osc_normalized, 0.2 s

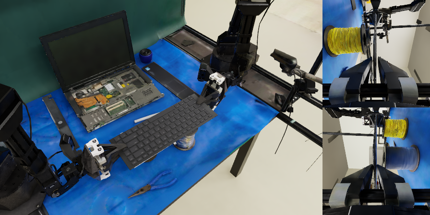R -151 -144 112, -6 100 0, 5 0 -100, 5. L -136 162 112, -6 -100 0, -5 0 100, 5. Camera -537 343 747, 52 -43 -73, -63 -77 0

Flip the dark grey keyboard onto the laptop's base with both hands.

[0.032, 0.000, 0.077, 0.000, -0.177, -0.008, 1.00, 0.038, 0.002, 0.078, -0.005, -0.169, 0.002, 1.00]
